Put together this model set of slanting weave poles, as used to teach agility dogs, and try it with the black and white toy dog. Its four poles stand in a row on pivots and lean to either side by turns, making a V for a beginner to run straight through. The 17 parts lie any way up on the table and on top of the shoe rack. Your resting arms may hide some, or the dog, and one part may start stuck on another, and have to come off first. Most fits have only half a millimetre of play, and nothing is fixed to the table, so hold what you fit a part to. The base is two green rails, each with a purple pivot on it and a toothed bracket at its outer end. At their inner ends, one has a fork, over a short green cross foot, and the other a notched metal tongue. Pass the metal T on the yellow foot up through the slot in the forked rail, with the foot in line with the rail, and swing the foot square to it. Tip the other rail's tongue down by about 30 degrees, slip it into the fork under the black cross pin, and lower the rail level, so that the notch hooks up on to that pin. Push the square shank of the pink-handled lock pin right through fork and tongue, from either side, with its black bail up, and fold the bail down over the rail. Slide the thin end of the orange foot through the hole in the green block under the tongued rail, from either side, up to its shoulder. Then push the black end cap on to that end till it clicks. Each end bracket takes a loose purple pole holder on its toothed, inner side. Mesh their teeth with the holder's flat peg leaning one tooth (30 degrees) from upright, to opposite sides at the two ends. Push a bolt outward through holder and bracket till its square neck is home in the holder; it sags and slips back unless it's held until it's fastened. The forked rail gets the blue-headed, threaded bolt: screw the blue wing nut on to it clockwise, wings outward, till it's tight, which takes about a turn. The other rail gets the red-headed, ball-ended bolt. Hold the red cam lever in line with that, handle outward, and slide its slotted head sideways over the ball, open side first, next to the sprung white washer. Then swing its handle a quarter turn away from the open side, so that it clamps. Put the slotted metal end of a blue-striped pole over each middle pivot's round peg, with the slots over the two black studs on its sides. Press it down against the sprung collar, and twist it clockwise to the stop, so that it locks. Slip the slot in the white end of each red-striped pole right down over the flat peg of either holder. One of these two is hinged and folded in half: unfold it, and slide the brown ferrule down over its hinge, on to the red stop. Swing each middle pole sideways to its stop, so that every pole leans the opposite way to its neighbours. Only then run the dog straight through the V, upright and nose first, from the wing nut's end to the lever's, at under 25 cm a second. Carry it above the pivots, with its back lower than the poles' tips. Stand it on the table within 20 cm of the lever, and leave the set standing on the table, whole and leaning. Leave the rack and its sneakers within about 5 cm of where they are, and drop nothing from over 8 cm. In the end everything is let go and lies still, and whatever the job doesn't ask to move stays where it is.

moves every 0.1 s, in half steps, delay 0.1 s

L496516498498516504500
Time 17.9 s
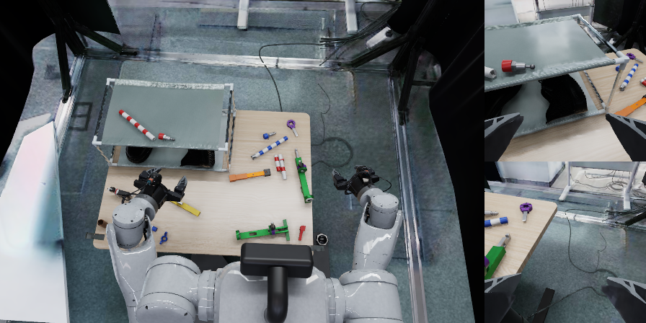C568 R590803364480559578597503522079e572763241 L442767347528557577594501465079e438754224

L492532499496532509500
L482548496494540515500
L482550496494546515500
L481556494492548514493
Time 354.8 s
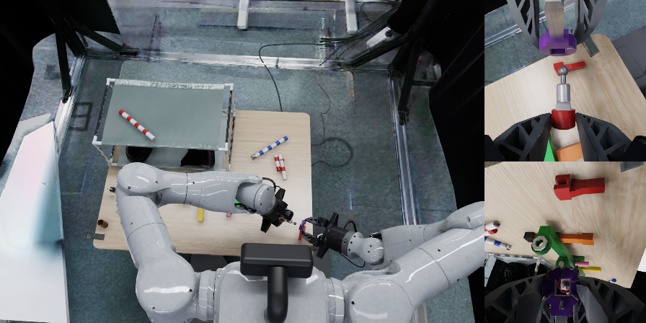C568 R546798311431558543458516411034e623690283 L532801318542591494455515412021e431714316

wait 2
R495500502
R490502502
R488504503499502502490
R488504501498502504490
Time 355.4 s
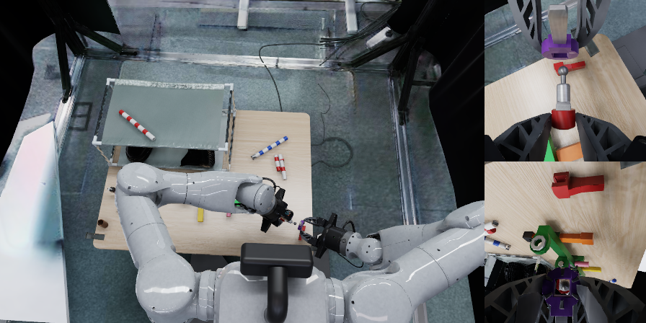C568 R545799312431557544457516411034e623691284 L532801318542591494455515412021e431714316

R491504500
R497502501
hold
hold
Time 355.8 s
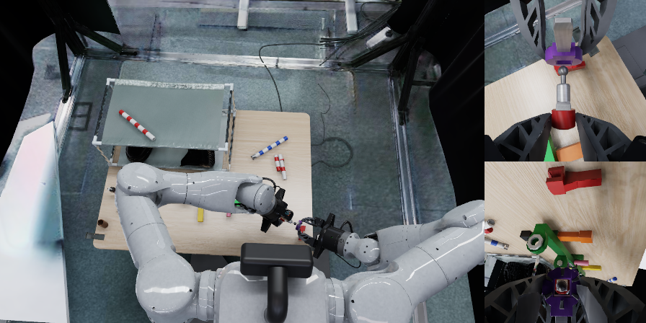C568 R543799311430557544457515411034e622692285 L532801318542591494455515412021e431714316

hold
R498502504
R494502504
R491502505
R491502505498500499490
R491502505
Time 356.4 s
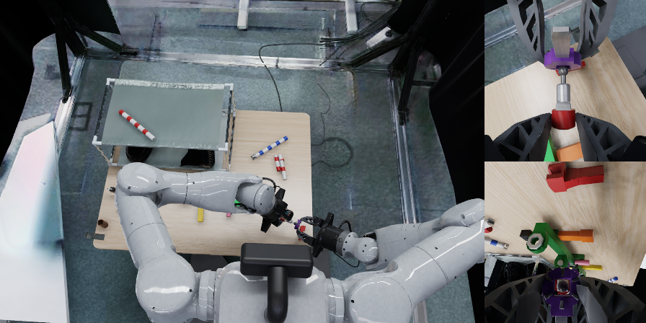C568 R542799313431557544456515411034e622692286 L532801318542591494455515412021e431714316

R489500504
R488500501
R488502501
R493502501
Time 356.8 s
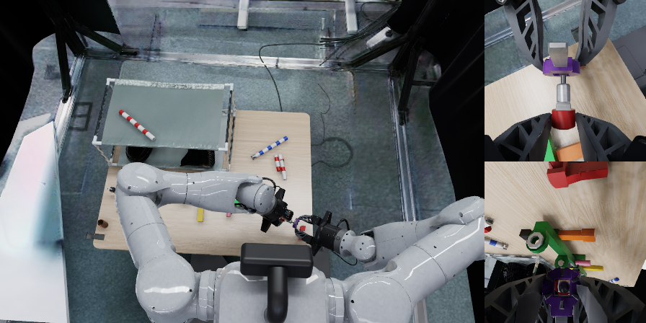C568 R541799313430557544456515411034e621692287 L532801318542591494455515412021e431714316

hold
hold
hold
R492502503
R487502505
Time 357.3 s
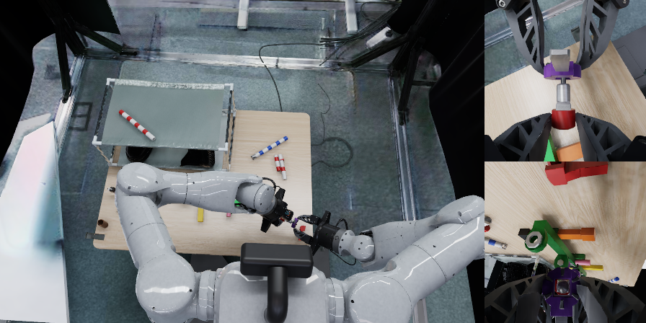C568 R540800314430557543456514411034e620693288 L532801318542591494455515412021e431714316

R483500508
R483502508499498497490
R483502508
R486500507
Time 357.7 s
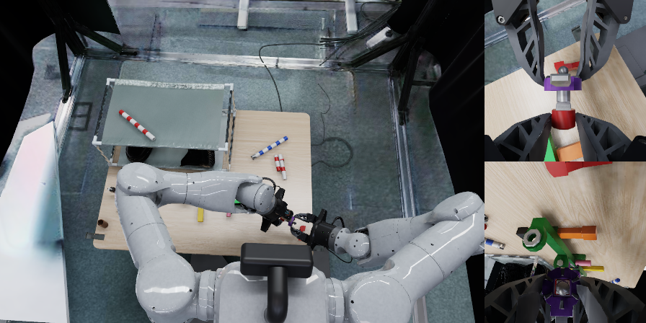C568 R537800315431558543457515411034e619694290 L532802318542591495456515412021e431714316

R489500504
R489500504
R489500504
R491500505
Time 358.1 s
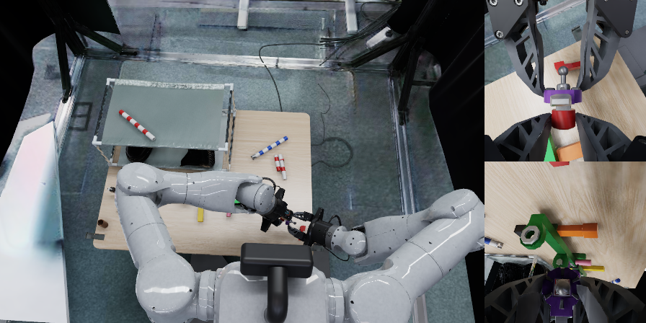C568 R535800316431558543457515411034e618694291 L532802318542591494456515412021e431714316

R492500503
R495500502
hold
hold
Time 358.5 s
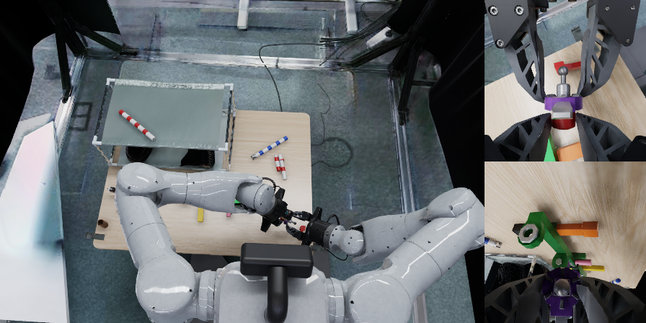C568 R534800317431558543457514411034e617694292 L532801318542591494455515412021e431714316

hold
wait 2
L500500500500500500514
L500500500500500500511
L500500500500500500508
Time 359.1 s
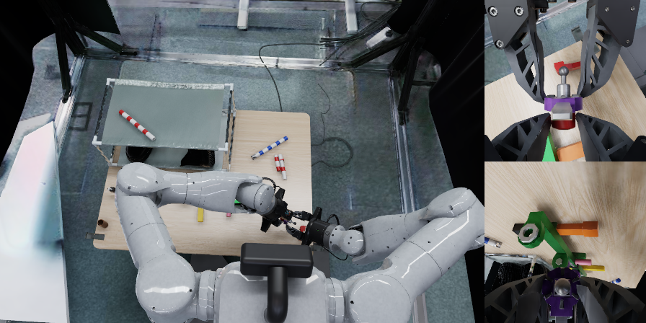C568 R534800317431558543457515411034e617694292 L532801318542591494455515412031e431714316

hold
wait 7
L500500500487502505500
L500500500475502513500
L502498510473502517500
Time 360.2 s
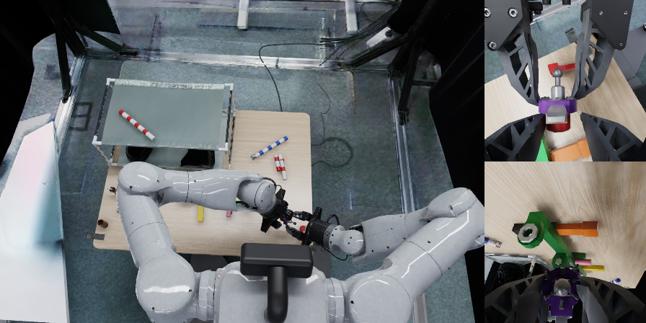C568 R534800317431558543457514411034e617694292 L532802316538591485454504411031e434713317

L502498510471504516500
L500500509470504518500
L500502511470502519500
L498502510470502519500
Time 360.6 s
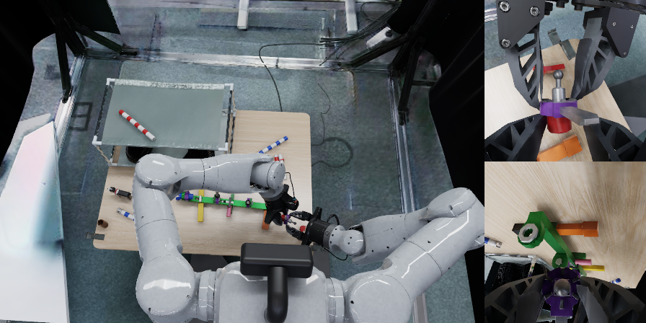C568 R534800317431558543457514411034e617694292 L532801316525589463451478415031e446712321

L498502510470502518500
L498504510470502518500
L499504508470502519500
L499504508472502520500
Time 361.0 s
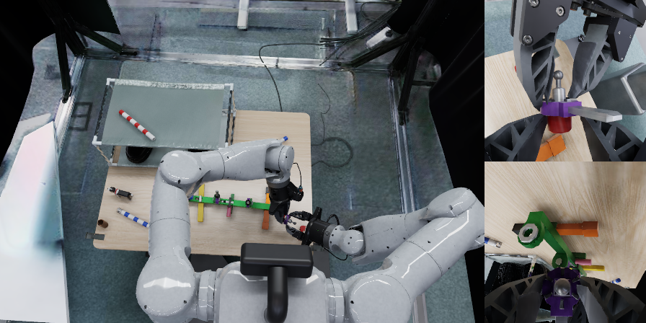C568 R534800317431558543457514411034e617694292 L532800316513580442453453425031e460712322

L499504508472504518500
L499506508484500511500
L501508507
L498504504
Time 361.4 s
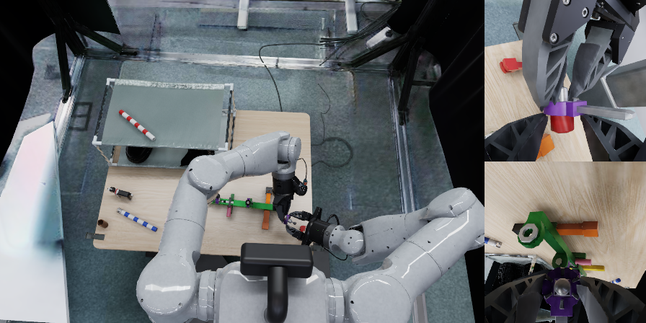C568 R534800317431558543457514411034e617694292 L532801317506573432456441432031e472715321

hold
hold
hold
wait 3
L500500500500500500478
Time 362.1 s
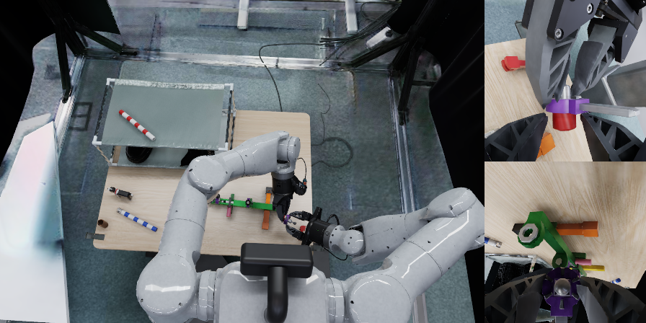C568 R534800317431558543457514411034e617694292 L532801317506573432456441432031e472715321

L500500500500500500478
L500500500500500500488
L500500500500500500490
L500500500500500500490
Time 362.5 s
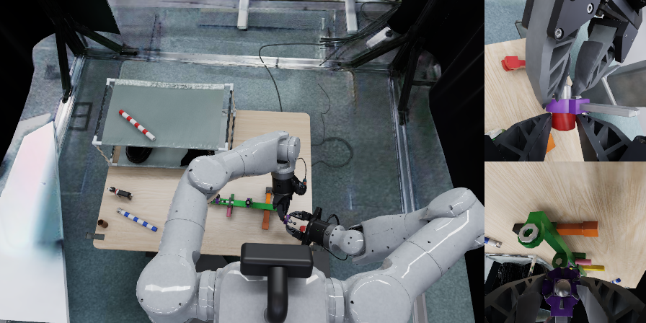C568 R534800317431558543457514411034e617694292 L532801317506573432456441432021e472715321

L500500500500500500490
hold
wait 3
R500500500500500500516
R500500500500500500516
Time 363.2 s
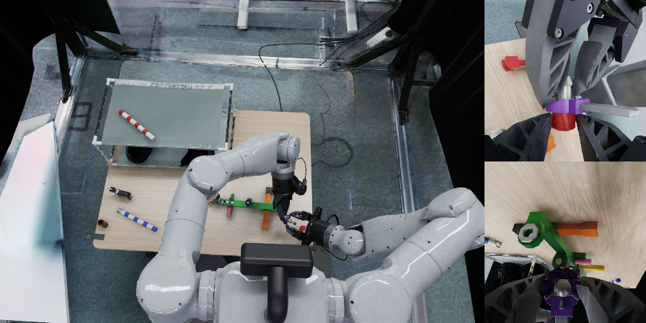C568 R534800317431558543457514411036e617694292 L532801317506573432457441432021e472715321

R500500500500500500512
hold
hold
hold
